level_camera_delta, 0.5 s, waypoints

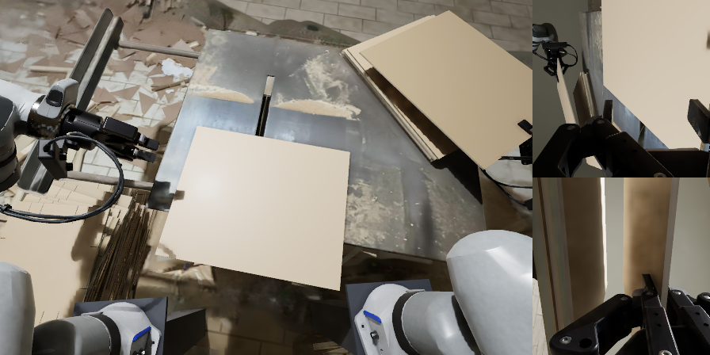R 642 550 369, -53 2 85, 0 -100 2, 7. L -232 549 284, 90 41 -14, -41 91 7, 70. Camera 676, 3 92 38, 100 -3 0

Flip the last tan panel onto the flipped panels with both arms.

R326402470501449502494 L547421550495497467499
